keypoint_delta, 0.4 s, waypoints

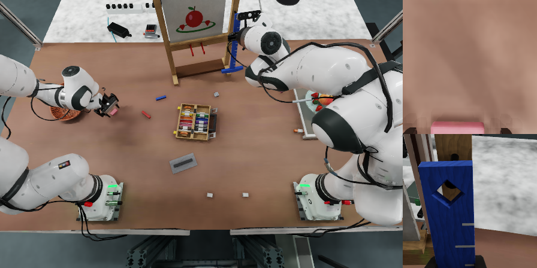R 164 626 769, -17 55 82, 98 -2 21, 30. L -542 915 502, 0 100 0, -58 0 -82, 70. Camera 928, -1 93 36, 100 1 0

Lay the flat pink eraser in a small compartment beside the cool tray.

R500500509529502504469503492 L500500500503500503497500496
